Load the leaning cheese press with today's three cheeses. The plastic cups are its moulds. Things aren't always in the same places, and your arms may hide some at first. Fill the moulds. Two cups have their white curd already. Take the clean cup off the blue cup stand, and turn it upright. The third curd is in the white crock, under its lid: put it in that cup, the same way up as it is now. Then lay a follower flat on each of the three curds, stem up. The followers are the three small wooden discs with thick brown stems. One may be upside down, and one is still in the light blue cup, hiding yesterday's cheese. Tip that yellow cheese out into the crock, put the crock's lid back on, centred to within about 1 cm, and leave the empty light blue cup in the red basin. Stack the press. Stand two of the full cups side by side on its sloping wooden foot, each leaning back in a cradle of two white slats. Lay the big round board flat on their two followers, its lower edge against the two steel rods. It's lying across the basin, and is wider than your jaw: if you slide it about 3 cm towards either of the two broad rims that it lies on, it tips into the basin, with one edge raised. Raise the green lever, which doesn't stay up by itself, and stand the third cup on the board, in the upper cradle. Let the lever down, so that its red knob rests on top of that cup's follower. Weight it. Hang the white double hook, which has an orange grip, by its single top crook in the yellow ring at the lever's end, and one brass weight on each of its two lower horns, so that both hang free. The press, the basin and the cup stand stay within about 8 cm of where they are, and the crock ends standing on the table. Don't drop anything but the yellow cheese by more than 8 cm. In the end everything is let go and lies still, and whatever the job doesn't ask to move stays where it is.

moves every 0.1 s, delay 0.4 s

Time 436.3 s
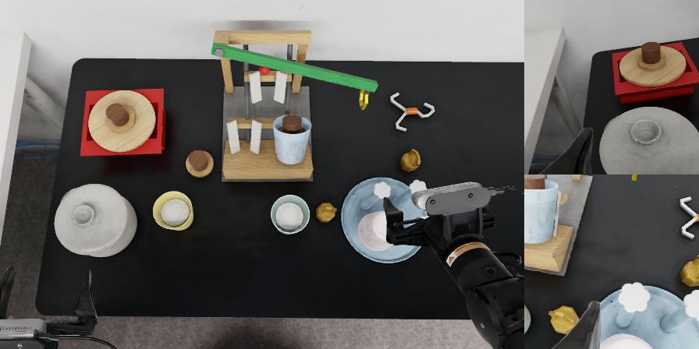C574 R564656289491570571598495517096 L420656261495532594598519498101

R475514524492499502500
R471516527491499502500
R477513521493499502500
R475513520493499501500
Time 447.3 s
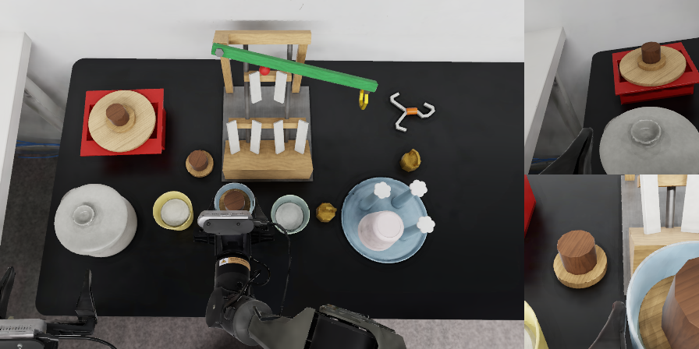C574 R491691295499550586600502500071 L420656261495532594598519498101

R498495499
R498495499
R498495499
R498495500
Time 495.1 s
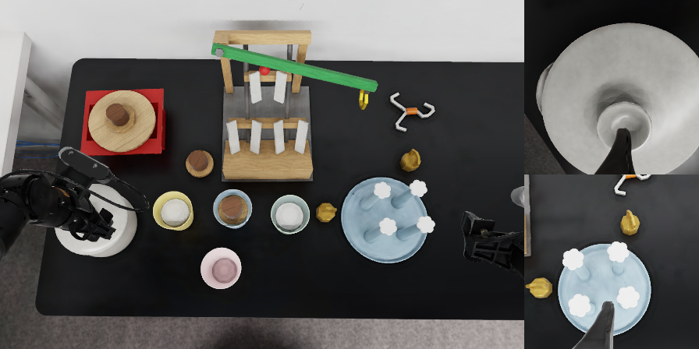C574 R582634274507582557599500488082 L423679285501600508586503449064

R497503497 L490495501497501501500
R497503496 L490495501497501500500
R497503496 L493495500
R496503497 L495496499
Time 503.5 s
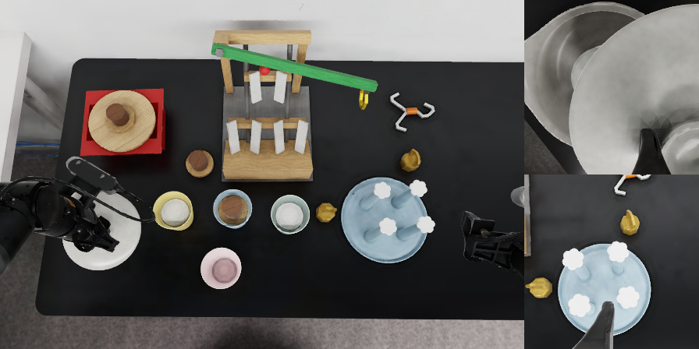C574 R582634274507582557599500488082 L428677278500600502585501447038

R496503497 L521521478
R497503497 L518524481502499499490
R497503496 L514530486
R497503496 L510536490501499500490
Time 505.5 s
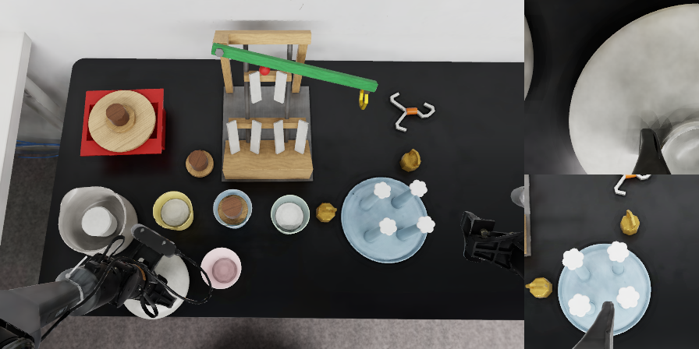C574 R582634274507582557599500488082 L444707258500600501585500447038

R497503497
R497502497
R497502497
R497502497
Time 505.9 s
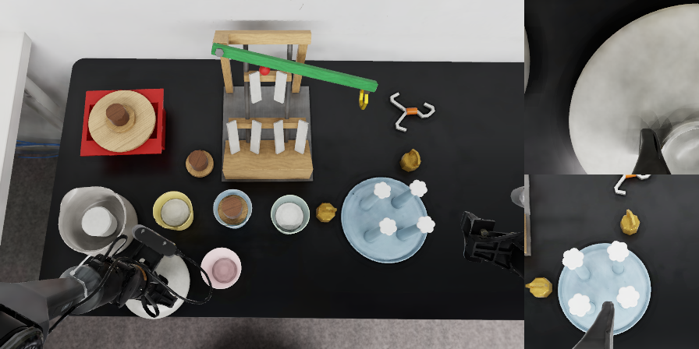C574 R582634274507582557599500488082 L444708258500600501585500448038

R498502497
R498502498
R497502498
R497502497
R497502498
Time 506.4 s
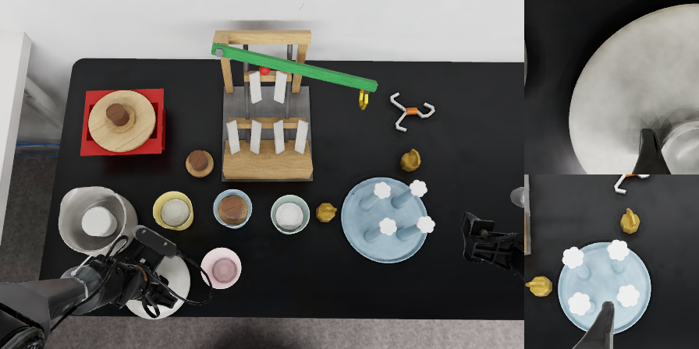C574 R582634273507582556599500488082 L444708257500600501585500447038

R497502498
R497502498
R497502498
R497502498
R497502498
R497502498
R498502498
R498502498
R499501499
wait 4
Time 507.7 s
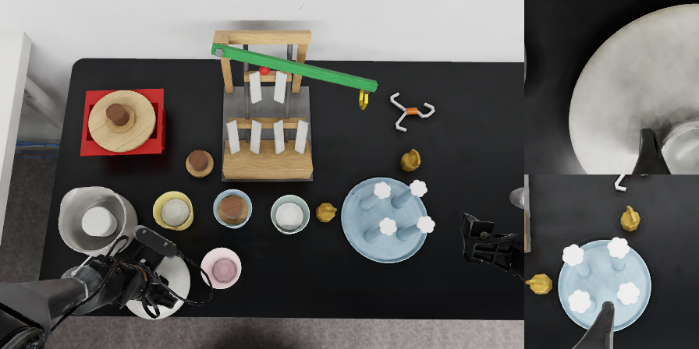C574 R582634273507583556599500488082 L444708257500600501585500447038

L500500500500499500517
L500500500500499500517
L500500500500500500512
hold
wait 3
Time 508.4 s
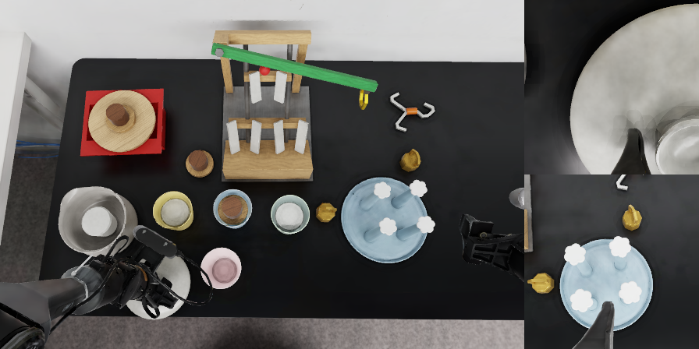C574 R582634273506583555599501488082 L444708257500600501585500447053

hold
L500486500
L500473500
L496462505500498501500
L492458509499497501500
L484459521500494501508
L476462530500492501508
L470471533499491502510
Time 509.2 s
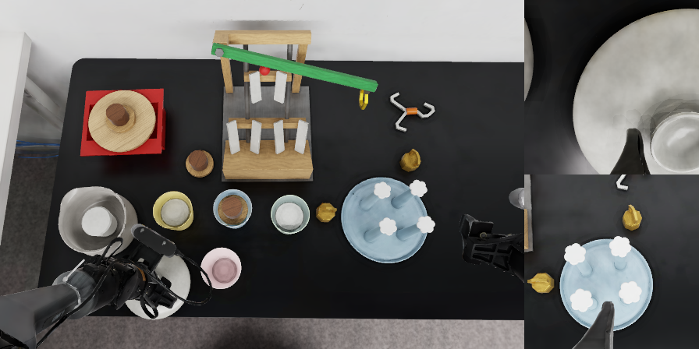C574 R582634273506583555599500489082 L444705258501600502585500447053

L467478533499492502506
L469483529499493502500
L468489529499493501507
L468493528498494501507
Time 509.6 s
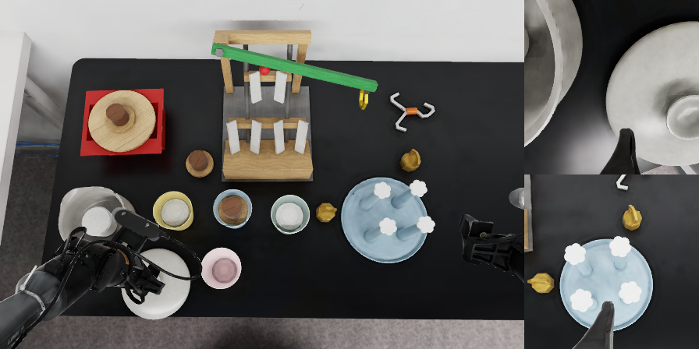C574 R582634273506583555599500489082 L440692264500600501589500454062

L470495526498494501500
L478496519499496501500
L482499515500497500506
L484500514500497500506
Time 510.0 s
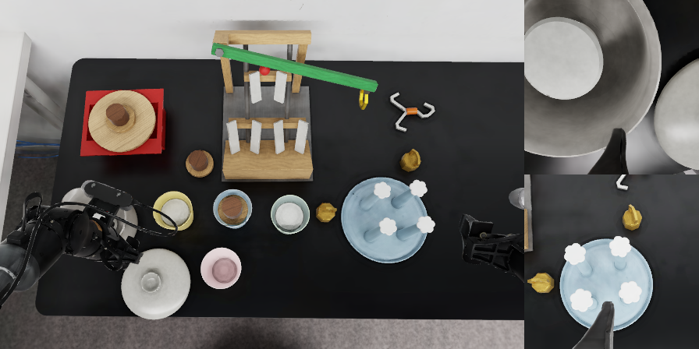C574 R582634273506583555599500489082 L430688274499600501593501462070

L485501514
L487500513501497500500
L489500511
L490499510
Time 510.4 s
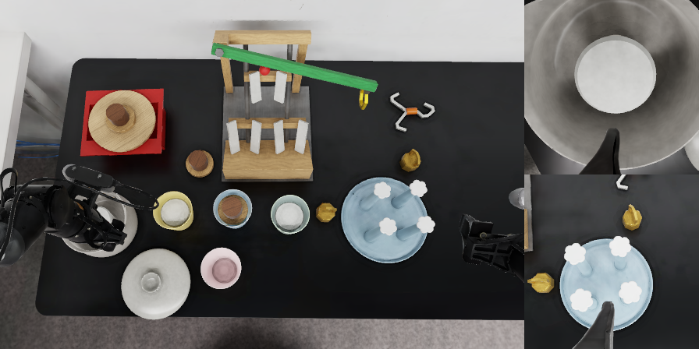C574 R582634273506583555599500489082 L424687279499600500594501467074

L491499510501498500500
L491499510
L491499510501498500500
L492498509
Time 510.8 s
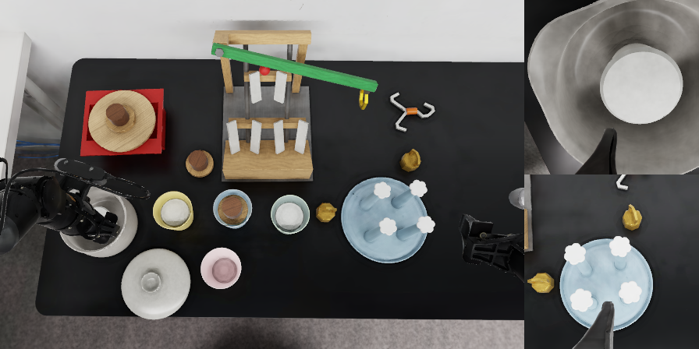C574 R582634273506583555599500489082 L420689282499600500595501469077

L495497506
L497497505
L497497504
L497497504
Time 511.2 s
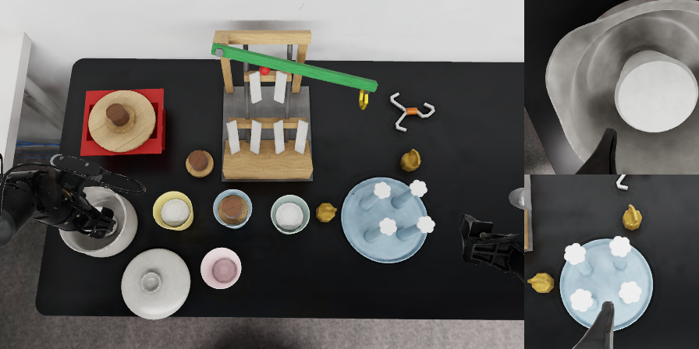C574 R582634273506583555599500489082 L418689285499600500595501470077

L497497504
L497497503
L497497503
L498498502
L498498502
L498498502
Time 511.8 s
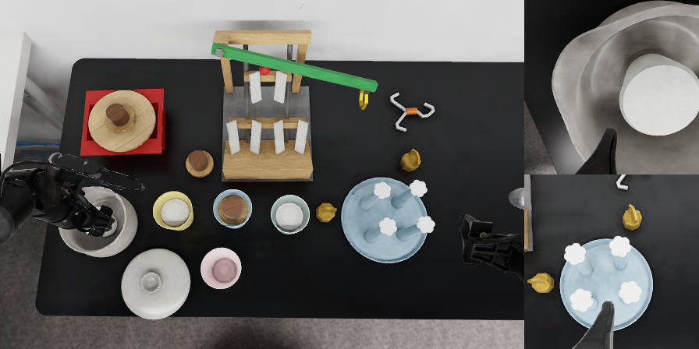C574 R582634273506583555599500489082 L418689285499600500595501470077

L499498502
L499498502
L499498502
L499498502
L499498502
L499498501
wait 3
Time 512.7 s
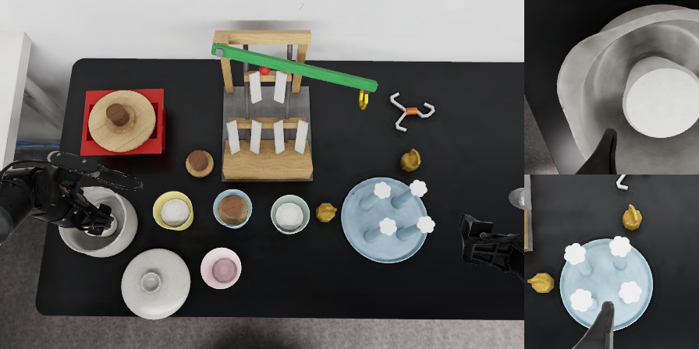C574 R582634273506583555599500489082 L417689286499600501595502470077

L499510499
L499519500
L499517500
L500518500501499499500
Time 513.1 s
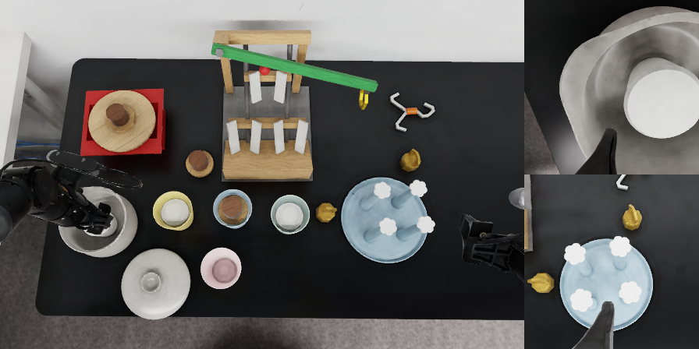C574 R582634273506583555599500489082 L417689286499600501595502470077

L500518500
L500517499
L500516499
L500513499
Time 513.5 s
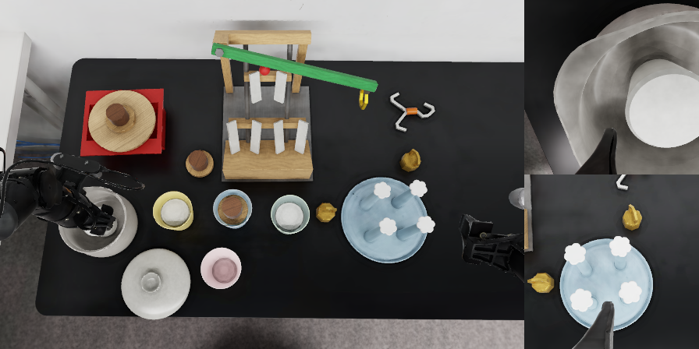C574 R582634273506583555599500489082 L417693286499600500596501471077

L500512499
L500510499
L500510498
L500510498
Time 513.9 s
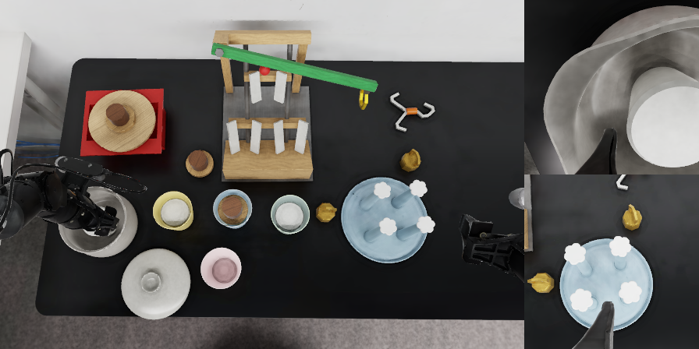C574 R582634273506583555599500489082 L417698286500600500596500472077

L500511498
L500508498
L500505498
L500502498
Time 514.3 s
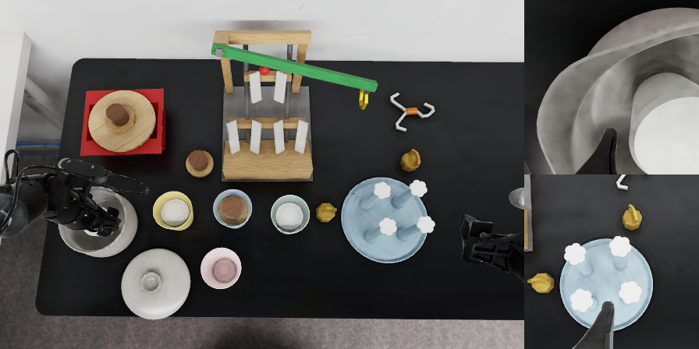C574 R582634273506583555599500489082 L417701286500600500596500472077

L500502498
L500502498
hold
hold
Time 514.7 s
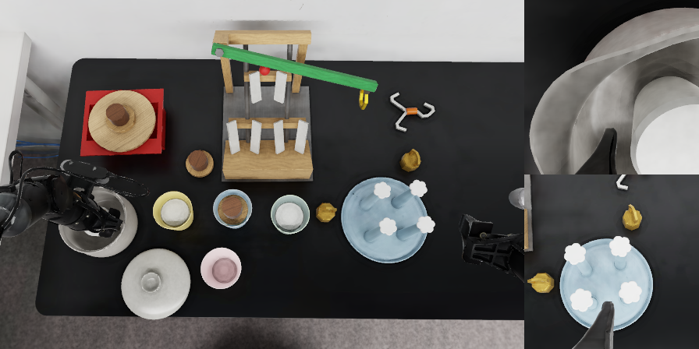C574 R582634273506583555599500489082 L417702286500600500596500472077

hold
hold
hold
hold
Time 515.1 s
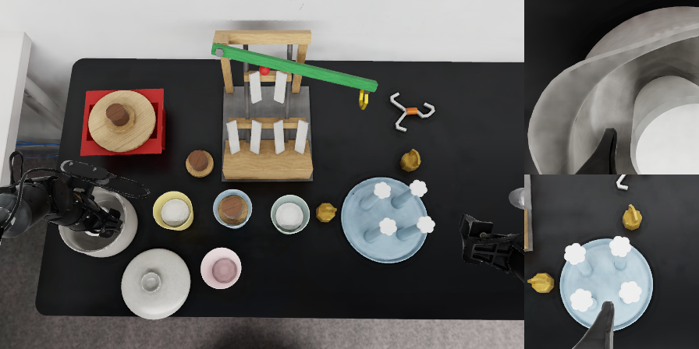C574 R582634273506583555599500489082 L417703286500600500596500472077

hold
hold
L500500500499500500470
L500500500499500500470
L500499500499500500482
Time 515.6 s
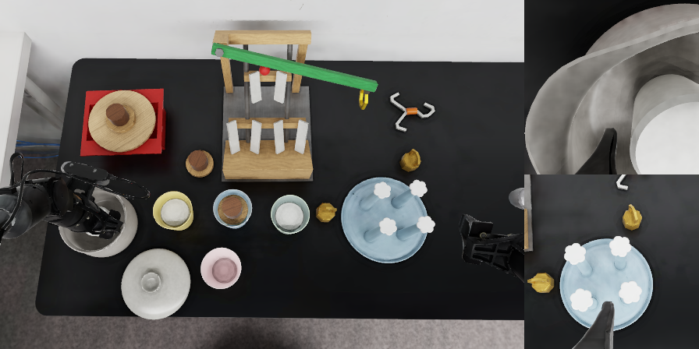C574 R582634273506583555599500489082 L417703286500600500596500472077

L500499501500500500489
L500499501500500500489
L500499501500500500489
hold
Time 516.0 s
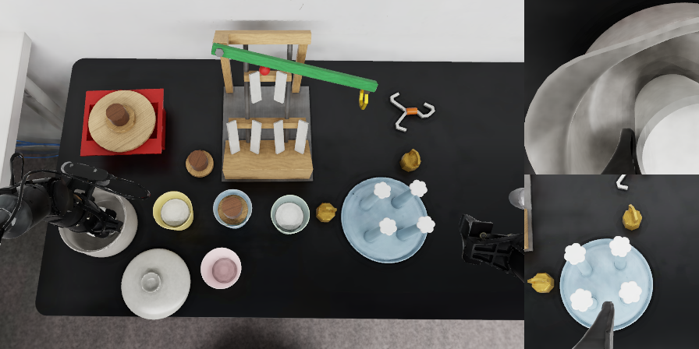C574 R582634273506583555599500489082 L417703286500600500596500472060

hold
L500484501
L500468501
L500455501
L499448503
L502448502
L504449501
L516458496
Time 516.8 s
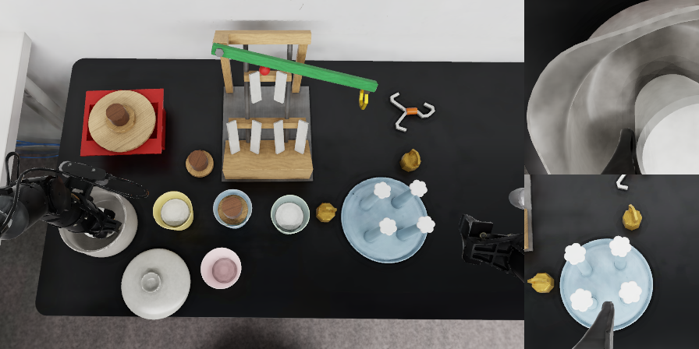C574 R582634273506583555599500489082 L417701285500600499596500472060

L527466492
L528476492
L532483490
L535488487
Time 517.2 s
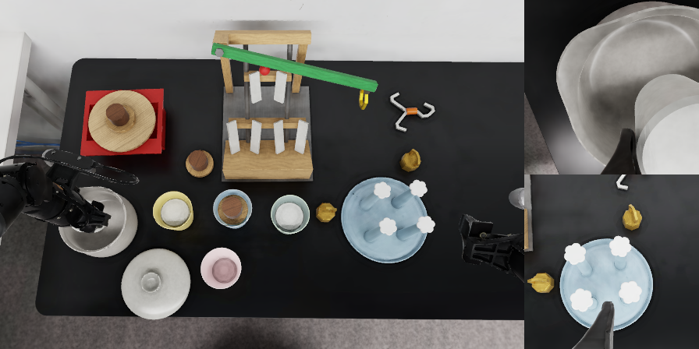C574 R582634273506583555599500489082 L418686285501600499596499472060

L539490484
L529492487
L529492487
L532492486501501500490
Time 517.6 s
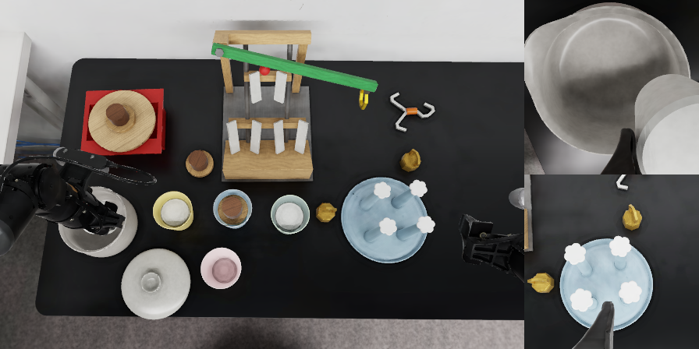C574 R582634273506583555599500489082 L426678283501600500596499472060

L538492483
L529493486
L529493486
L533493485
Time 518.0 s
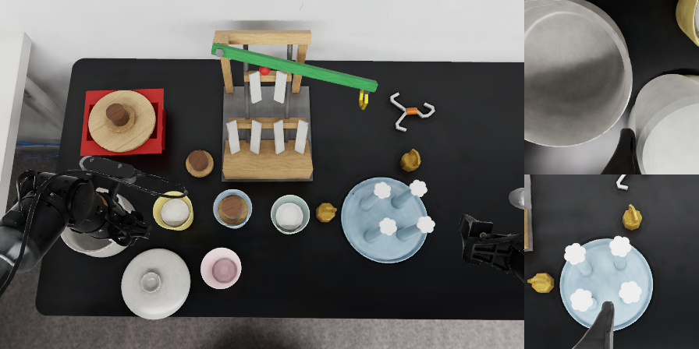C574 R582634273506583555599500489082 L439676278501600500596499472060

L539493482
L529493487
L530495490
L534496490
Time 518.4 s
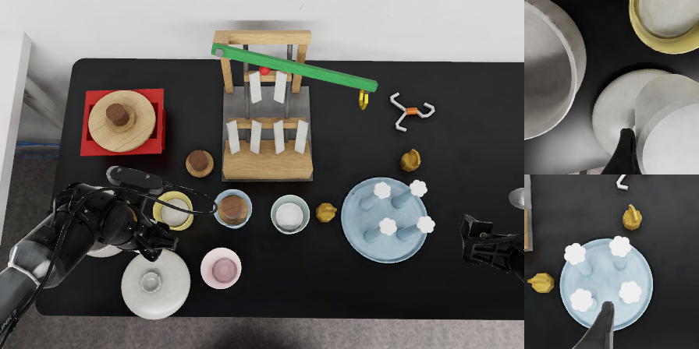C574 R582634273506583555599500489082 L450676274501600499596499471060

L539498489
L531499492
L526501495
L522503497
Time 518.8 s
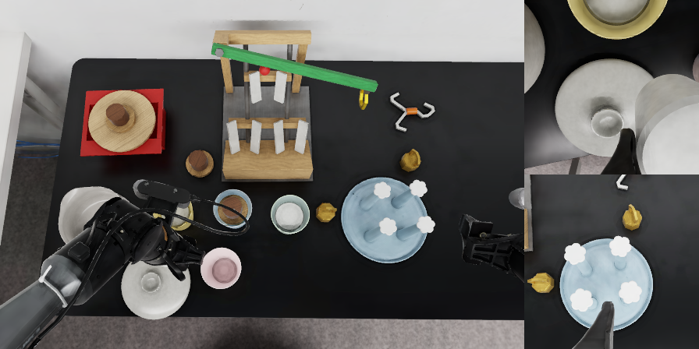C574 R582634273506583555599500489082 L460675268500600499596499471060

L521504498
L519503498
L517502500
L515501502503500499490
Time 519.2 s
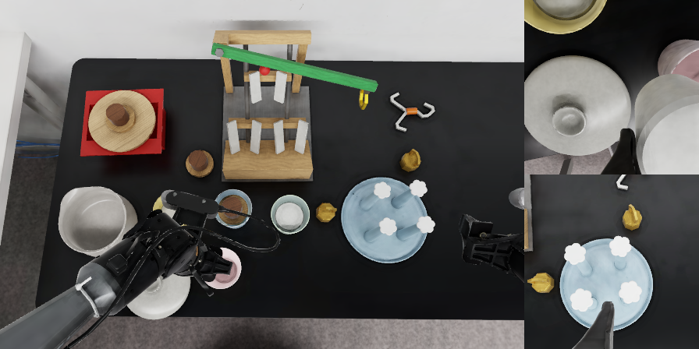C574 R582634273506583555599500489082 L470677264500600499596500471060

L514500502503501499490
L514499502503501499490
L513499502503501499490
L513499502
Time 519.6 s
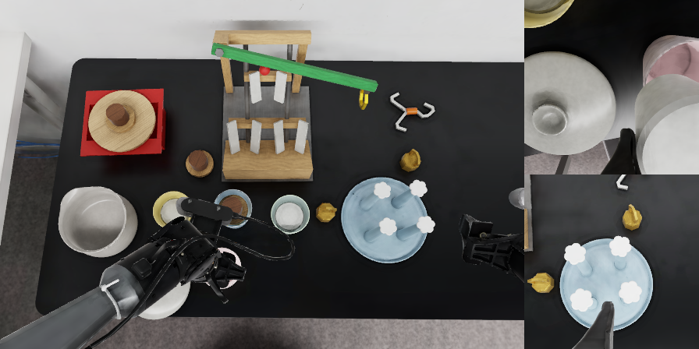C574 R582634273506583555599500489082 L474679262498600498596501472060

L510499503
L508498504
L506497504
L506496504
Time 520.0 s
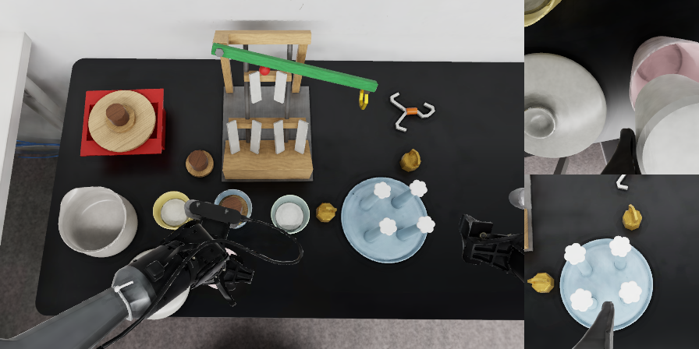C574 R582634273506583555599500489082 L477680262498600498596501472060

L506496504
L505496504
L505496504
L505496504
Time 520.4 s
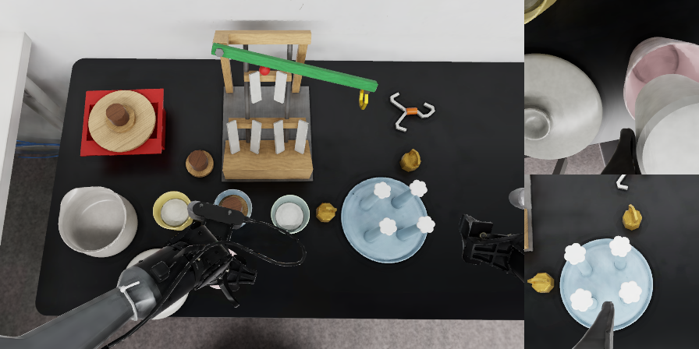C574 R582634273506583555599500489082 L478681261498600499596501472060

L505496504
L505496504
L505496504
L503497503
L502498501
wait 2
L501507500
L501515500
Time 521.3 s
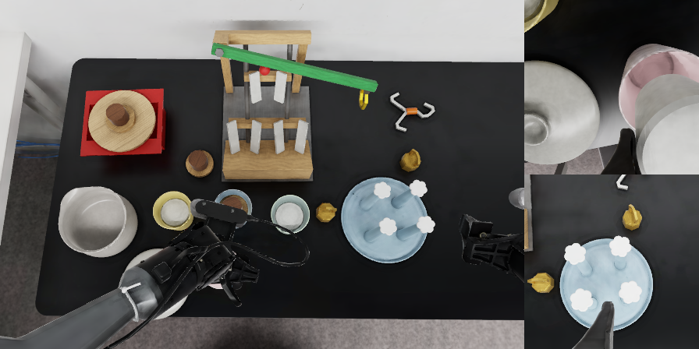C574 R582634273506583555599500489082 L479680262499600500596501471060

L500520500
L498523498
L498522497
L498520497
L498514497
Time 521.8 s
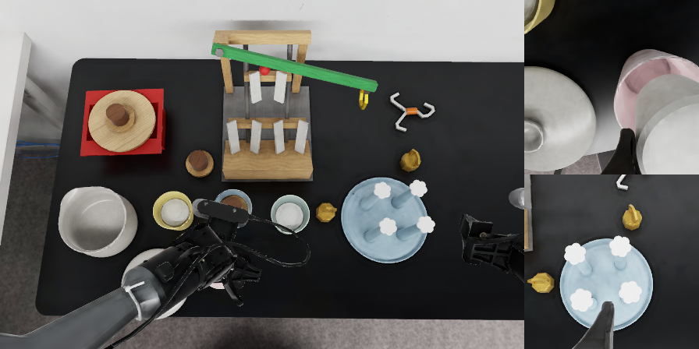C574 R582634273506583555599500489082 L480682263500600501596501471060

L497512497
L497511497
L497512497
L496512497
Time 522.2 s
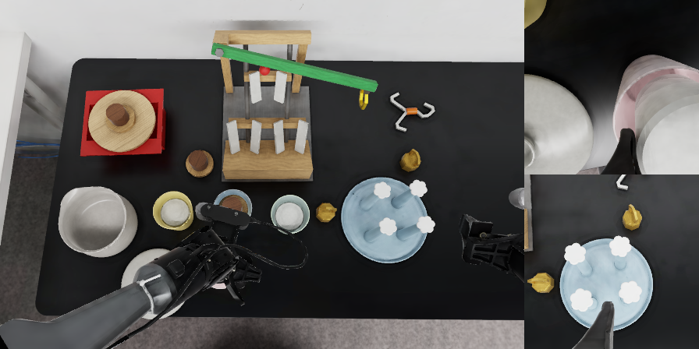C574 R582634273506583555599500489082 L480688263500600501596501471060

L496512497
L496510497
L497507497
L496505497
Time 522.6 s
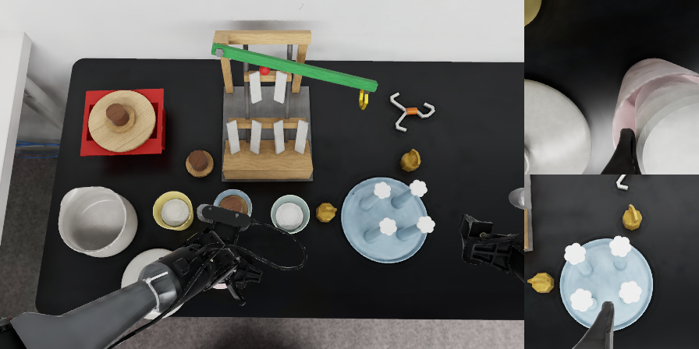C574 R582634273506583555599500489082 L480691263500600502596500471060

L496503497
L496503497
L496503497
L496503497
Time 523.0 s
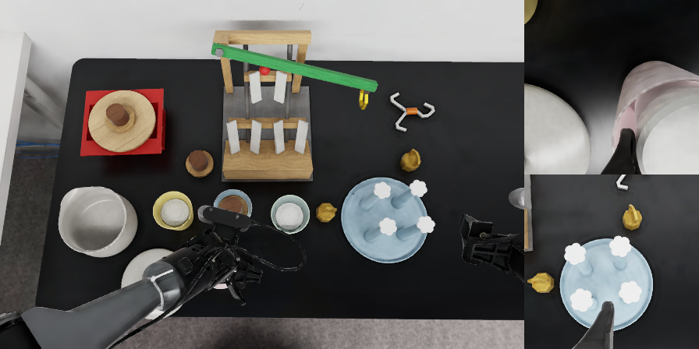C574 R582634273506583555599500489082 L480693263500600502596500471060

L496503497
L496503497
L497502497
L498502498
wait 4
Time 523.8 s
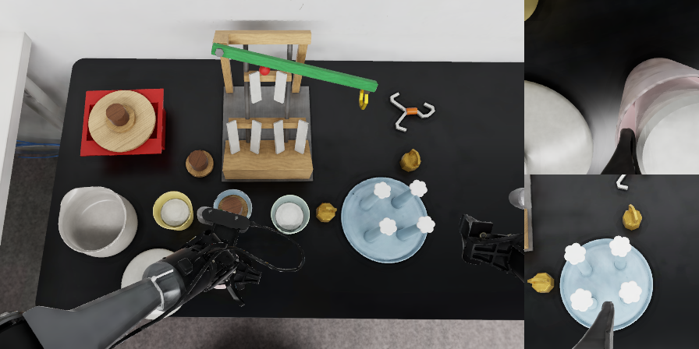C574 R582634273506583555599500489082 L480694262499600501596501471060

L499500499500500500514
L499500500500500500514
L500500500500500500510
hold
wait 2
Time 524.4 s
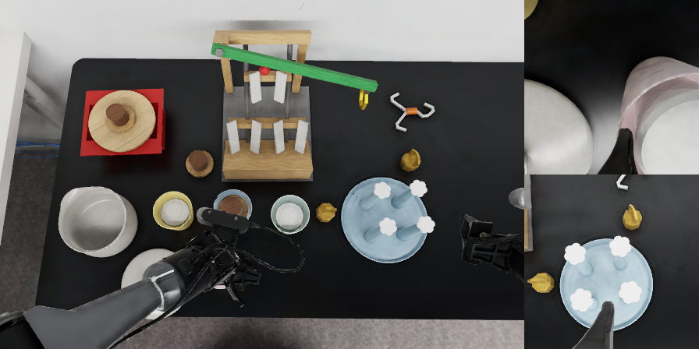C574 R582634273506583555599500489082 L480694262499600501596501471066

hold
hold
L500484500
L500469501
